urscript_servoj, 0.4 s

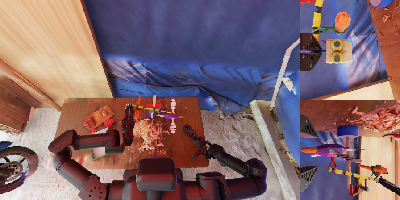R joints -14 -77 69 -99 38 -4 -50, 402 -245 117, 76 65 1, 0 -2 100, 61. L joints -91 60 -104 -141 -89 -9 -82, 492 153 288, 96 -2 -29, 10 97 24, 5. Camera 64 8 1268, 45 1 -90, -1 -100 -1
servoj([-0.2447, -1.3484, 1.1987, -1.7363, 0.6602, -0.0717, -0.8665]) # right
rq_move(111) # right
servoj([-1.5834, 1.0470, -1.8103, -2.4623, -1.5521, -0.1604, -1.4275]) # left
rq_move(244) # left

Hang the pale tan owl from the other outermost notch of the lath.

rq_move(109) # right
servoj([-1.4539, 1.1017, -1.8201, -2.4413, -1.6376, 0.0752, -1.3278]) # left
rq_move(255) # left
